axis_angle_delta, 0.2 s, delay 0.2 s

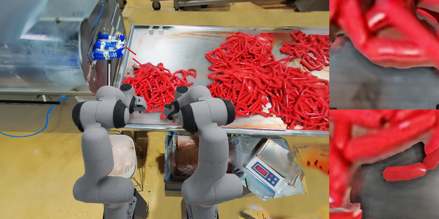R 545 -133 51, 0 0 -100, 1 -100 0, 0. L 568 194 47, -1 -1 -100, 0 -100 1, 78. Camera -149 -47 1242, 52 2 -85, 0 -100 -2

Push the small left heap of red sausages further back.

right position: 0.1 0.0 -0.4; rotation: -0.21 -0.94 -0.25 0.3
left position: 0.2 0.0 -0.4; rotation: 0.58 -0.79 -0.17 0.8
